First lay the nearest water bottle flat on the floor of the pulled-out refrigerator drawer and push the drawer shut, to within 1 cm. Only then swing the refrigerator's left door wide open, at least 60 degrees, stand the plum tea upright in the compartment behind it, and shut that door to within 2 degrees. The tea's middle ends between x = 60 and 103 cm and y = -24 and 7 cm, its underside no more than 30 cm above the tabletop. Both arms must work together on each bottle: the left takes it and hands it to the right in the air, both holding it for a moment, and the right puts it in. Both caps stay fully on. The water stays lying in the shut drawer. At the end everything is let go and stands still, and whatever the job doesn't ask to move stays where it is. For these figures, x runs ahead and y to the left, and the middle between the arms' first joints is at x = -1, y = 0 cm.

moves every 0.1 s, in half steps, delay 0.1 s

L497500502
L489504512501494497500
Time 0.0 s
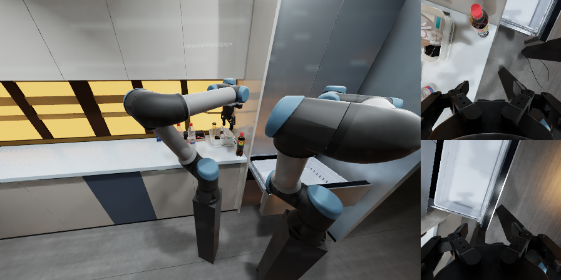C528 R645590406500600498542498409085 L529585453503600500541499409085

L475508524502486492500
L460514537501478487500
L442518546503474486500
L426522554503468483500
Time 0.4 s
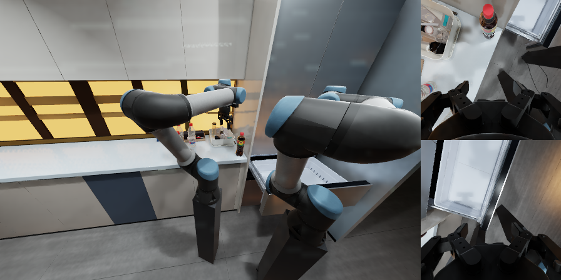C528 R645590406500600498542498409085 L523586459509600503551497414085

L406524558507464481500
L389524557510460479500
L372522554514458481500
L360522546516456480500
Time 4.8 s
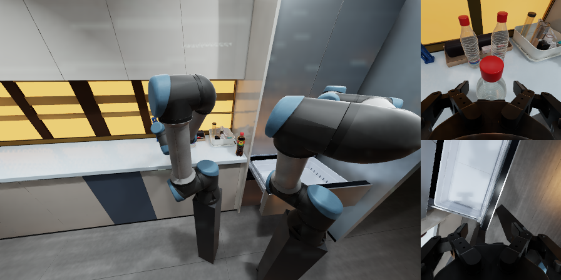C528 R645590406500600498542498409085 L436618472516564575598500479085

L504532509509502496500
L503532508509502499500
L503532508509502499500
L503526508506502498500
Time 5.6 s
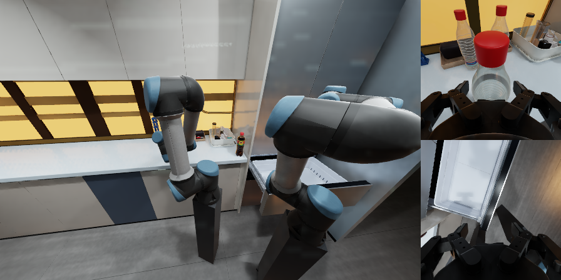C528 R645590406500600498542498409085 L437625474519558579597500477084

L498500501500500500460
L498500501500500500460
L500500500500500500460
L500502500500500500460
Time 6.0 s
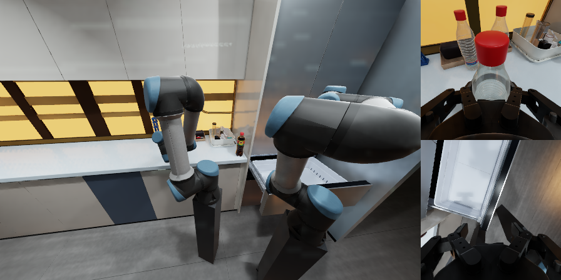C528 R645590406500600498542498409085 L437625474519558579597500477056

L500502500500500500460
L498502501500500500460
hold
hold
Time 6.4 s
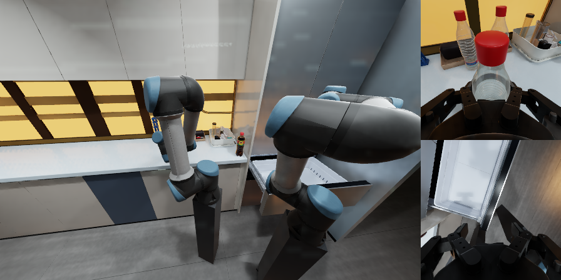C528 R645590406500600498542498409085 L437625474519557580597500477056

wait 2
L517466496502504499490
L535428491501508497490
L571410484504514495490
L594418478506520494490
L610428474507524493490
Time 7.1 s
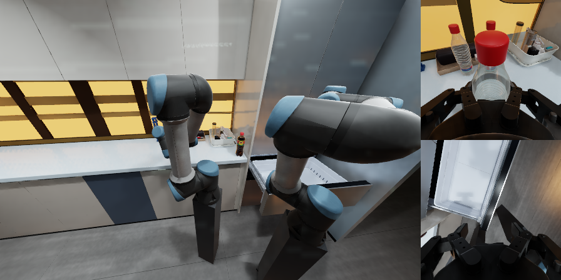C528 R645590406500600498542498409085 L447613471526556579595498470056

L610426474507524493490
L610426474508524494490
L610426474508524494490
L609426473507524493490
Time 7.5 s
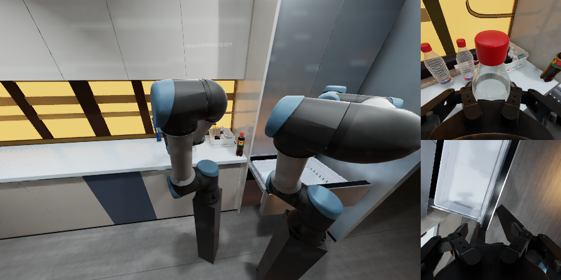C528 R645590406500600498542498409085 L467600466540551576589496456056

L609426473507524493490
L611426472507524493490
L612426473507526493490
L611428472507524493490
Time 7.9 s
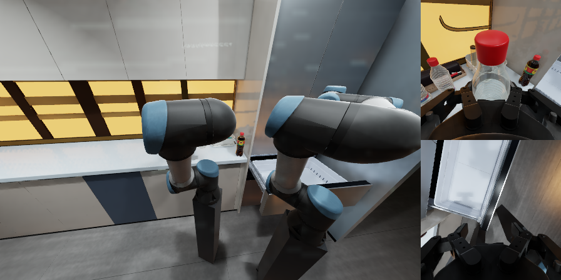C528 R645590406500600498542498409085 L487587461554546571582493442056

L609426473507524493490
L609424473507524493490
L609424473507524493490
L609424473509524492490
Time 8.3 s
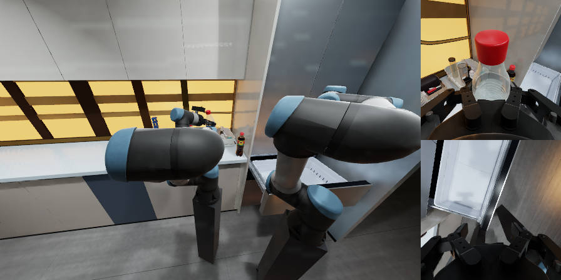C528 R645590406500600498542498409085 L504576457564542564573492432057

L610424470509524492490
L608422471507524493490
L610420470507524493490
L608420471509524492490
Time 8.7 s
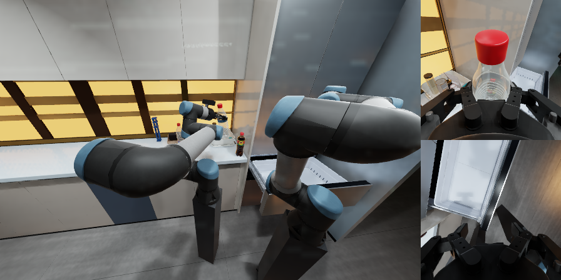C528 R645590406500600498542498409085 L524564452575537555562492422057

L608422471508524490490
L608420471508524490490
L608418471506524491490
L607420469509524492490
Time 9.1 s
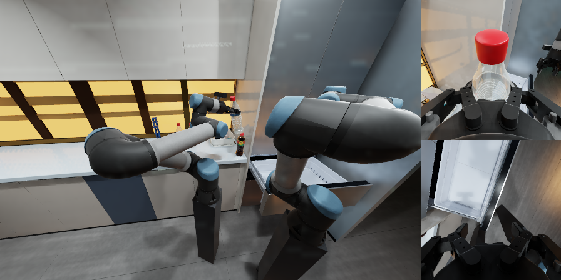C528 R645590406500600498542498409085 L546550446585530543547493412057

L607420469507524493490
L607422469508524490490
L608420471506524491490
L608422471508524490490
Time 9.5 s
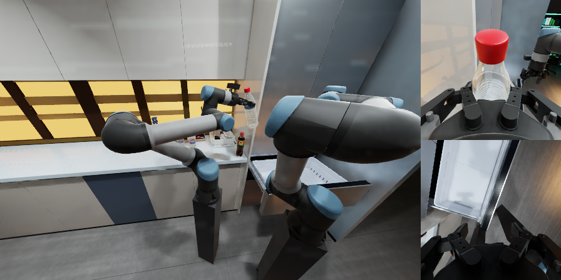C528 R645590406500600498542498409085 L566537441592525531533495406056

L608420471506524491490
L607420469506524491490
L607420469506524491490
L607420469508524490490
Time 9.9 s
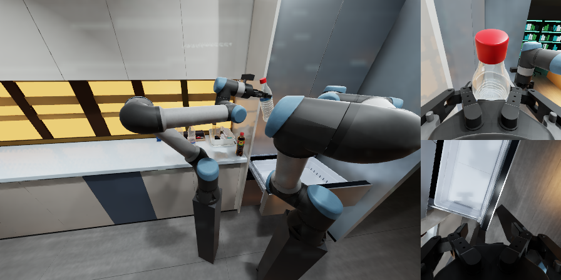C528 R645590406500600498542498409085 L583526436596521519520497402056

L607420469508524490490
L568446479506516494490
L528472488502506496490
L498492497
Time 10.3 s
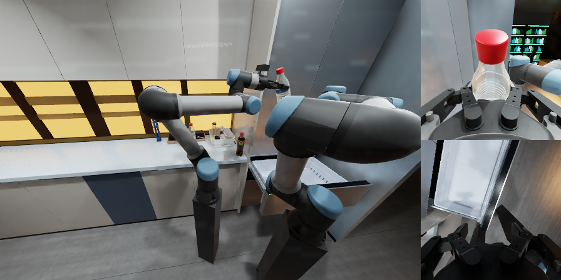C528 R645590406500600498542498409085 L599516432598516508508500400056

L499490498
L499492498
L499492498
L499492498
L499492498
R498498501499500503500 L497492499
R492496506498500508500 L497494499
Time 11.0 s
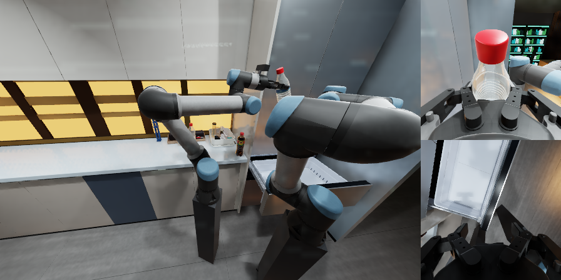C528 R645590406500600498542498409085 L599515432598516508508500400056

R482488512496502519500 L499494498
R472480519496502529500 L499494498
R463470524492504539500 L499494498
R457460529491506544500 L497494499
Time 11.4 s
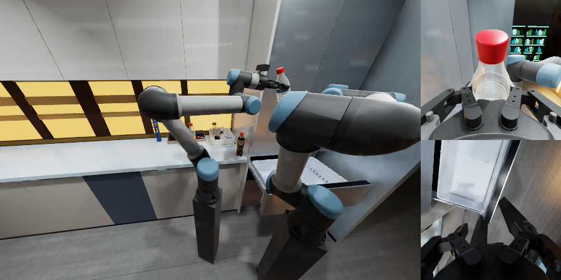C528 R640588408483598495541502409085 L599515432598516508508500400056

R453450534490508550500 L497494499
R452438539491512554500
R454428543487514557500
R457418548486518558500
